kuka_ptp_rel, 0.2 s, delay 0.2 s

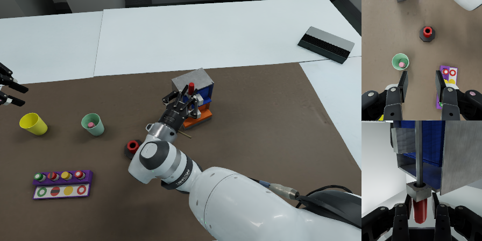R joints 78 30 -32 -107 -88 98 -45, 601 -85 246, 81 -57 12, 58 82 0, 34. L joints -7 -9 13 -99 -28 88 95, 512 380 393, 4 -49 -87, -100 -7 0, 42. Camera 145 -5 810, 51 -5 -86, -10 -99 0

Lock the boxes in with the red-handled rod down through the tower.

R: PTP_REL {A1 0.60, A2 -0.45, A3 0.37, A4 -0.05, A5 0.40, A6 -0.85, A7 -0.49}
R: GRIP(33.9)
L: GRIP(41.4)
